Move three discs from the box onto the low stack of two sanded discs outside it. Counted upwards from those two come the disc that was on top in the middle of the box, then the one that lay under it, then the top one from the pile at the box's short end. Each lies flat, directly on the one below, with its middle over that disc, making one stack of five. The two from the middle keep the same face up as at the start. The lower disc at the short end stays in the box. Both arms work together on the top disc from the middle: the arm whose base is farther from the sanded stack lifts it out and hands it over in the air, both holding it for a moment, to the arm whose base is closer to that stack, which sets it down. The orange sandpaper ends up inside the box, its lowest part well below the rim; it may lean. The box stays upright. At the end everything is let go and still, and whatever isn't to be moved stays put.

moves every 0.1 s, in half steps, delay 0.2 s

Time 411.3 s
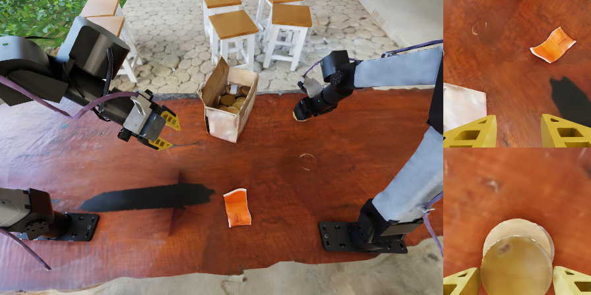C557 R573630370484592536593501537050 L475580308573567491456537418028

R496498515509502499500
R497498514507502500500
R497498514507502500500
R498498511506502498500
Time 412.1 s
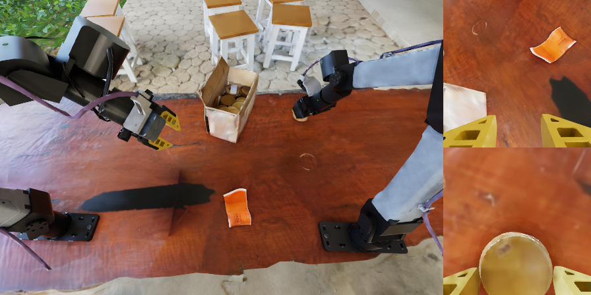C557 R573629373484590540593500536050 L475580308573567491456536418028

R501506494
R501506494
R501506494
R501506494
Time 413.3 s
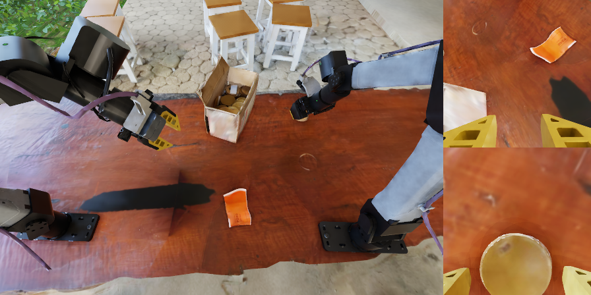C557 R573630373485590541593500536064 L475580308573567491456536418028

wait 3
R502480496
R504460495
R509430484
R512398479
R511402485507500500500
R508418494510500500500
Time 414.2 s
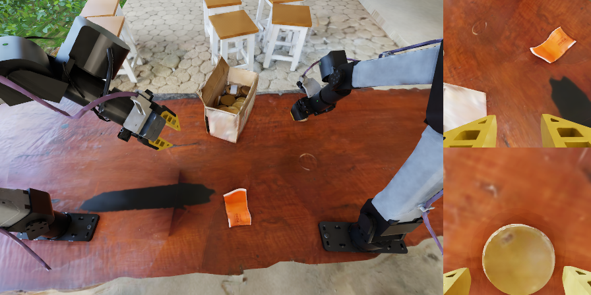C557 R573629370485592536593501536064 L475580308573567491456536418028

R506446498508498502500
R506464498
R507466500506500501500
R504464502507498500500
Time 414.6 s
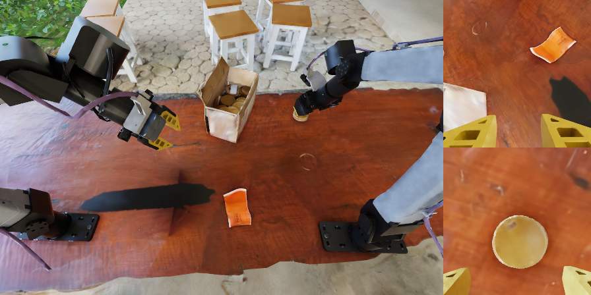C557 R573622369485592537593501536064 L475580308573567491456536418028

R503464505508498502500
R503468508510498500500
R503478508507500500500
R502494503
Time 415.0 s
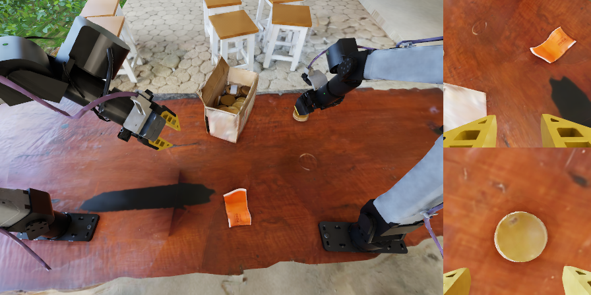C557 R573619368485591538593500536064 L475580308573567491456536418028

hold
R501504502
R501504502
R501504502
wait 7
R468478496498484504500
R434456489496470508500
R410440482494456512500
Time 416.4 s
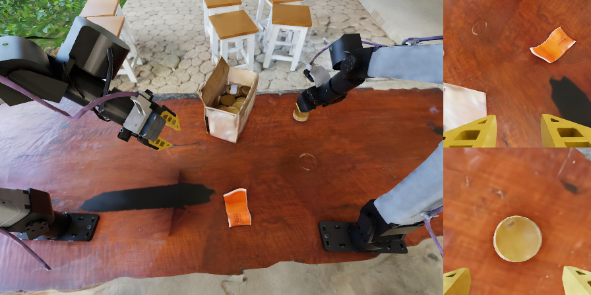C557 R573617369485590540593499537064 L475580308573567490456536418028

R395440471489448515500
R394456459485450513495
R400470455481456511495
R404484452478460508490
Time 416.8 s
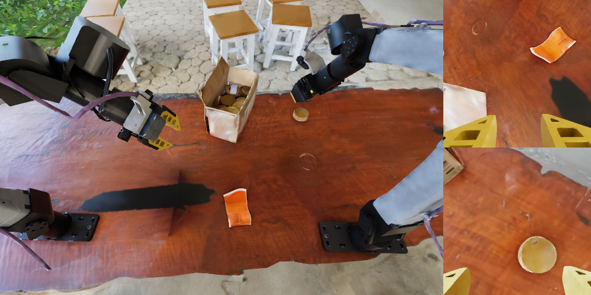C557 R563605371473588540585502552063 L475580308573567490456536418028

R404492452477460509490
R405494454478458508490
R420498458480464506490
R417498458480462506490
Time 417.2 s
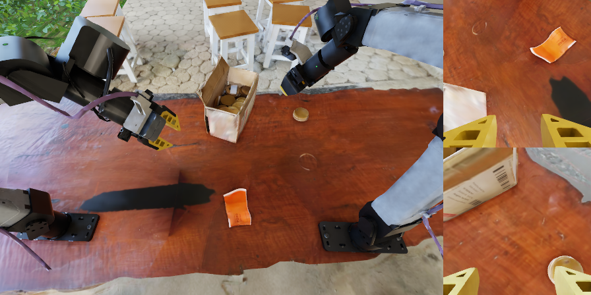C557 R549597368462587532573507568050 L475580308573567490456536418028

R414500457480460509490
R421502460481462508490
R416506456480462506494
R410508455480462506500
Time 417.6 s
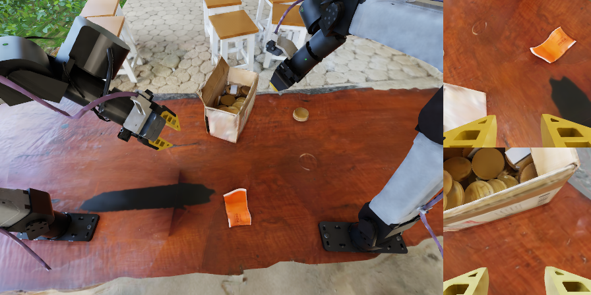C557 R538592366454586522560511579035 L475580308573567490456536418028

R407508457480462506500
R409514453480460506500
R420518455480460506500
R436520457480464506500
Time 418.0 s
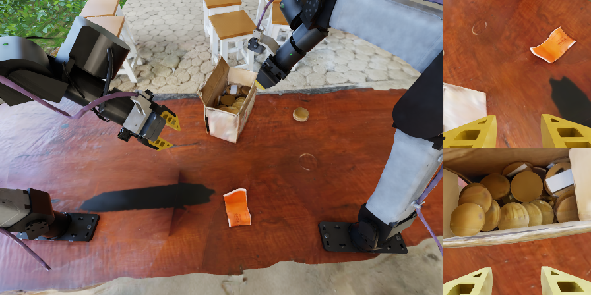C557 R525589364448584512545515588032 L475580308573567490456536418028

R444522458479468505500
R453522460481472504500
R455522460482474503500
R461524461482478503500
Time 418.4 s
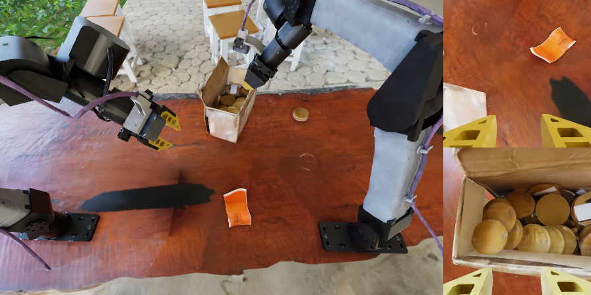C557 R516589363444583502531518593032 L475580308573567490456536418028

R467524462483480500500
R469524466483482500500
R469524466483484500500
R469526466483484500500
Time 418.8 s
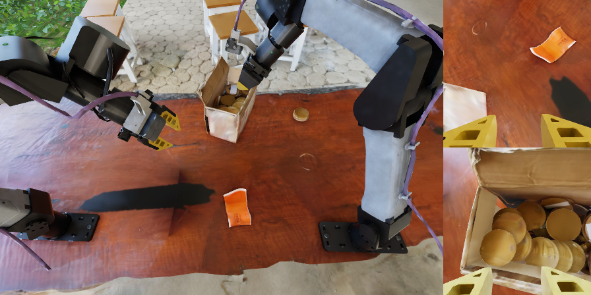C557 R512588362442581497522519596032 L475580308573567490456536418028

R473526465483486500500
R478526469483488500500
R484526470483492497500
R486524473484492499500
